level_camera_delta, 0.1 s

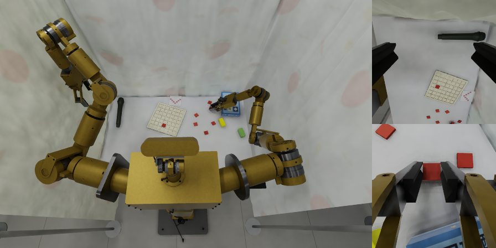R 175 1216 761, -57 79 21, 35 1 94, 24. L -524 855 597, -3 100 0, -4 0 100, 91. Camera 1248, -1 89 46, 100 1 0

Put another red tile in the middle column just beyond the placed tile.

R482468496501500500496 L500500500500500500500
